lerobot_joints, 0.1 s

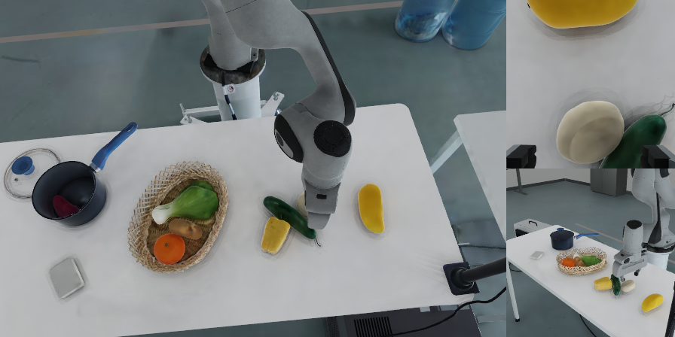R joints 20 35 18 -109 -17 142 -5, 495 384 90, -1 0 -100, 99 15 0, 77. Camera 836 356 895, -42 -16 -89, -26 96 -5
{"j1.pos": 20.0, "j2.pos": 35.3, "j3.pos": 18.4, "j4.pos": -109.3, "j5.pos": -16.9, "j6.pos": 141.8, "j7.pos": -5.0, "grip.pos": 99}

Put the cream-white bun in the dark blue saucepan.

{"j1.pos": 20.0, "j2.pos": 36.5, "j3.pos": 18.3, "j4.pos": -108.7, "j5.pos": -17.0, "j6.pos": 142.2, "j7.pos": -5.0, "grip.pos": 100}
